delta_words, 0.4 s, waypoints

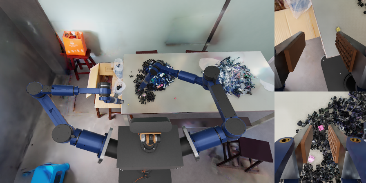R 6 1127 692, -30 94 16, 49 1 87, 22. L -169 1049 525, 10 91 41, 97 0 -25, 44. Camera 1191, -2 86 50, 100 2 0

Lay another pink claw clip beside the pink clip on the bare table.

R left 8 down 28 away 6 tipaway 1 tipleft 2 open 2 L right 0 tipaway 0 open 1
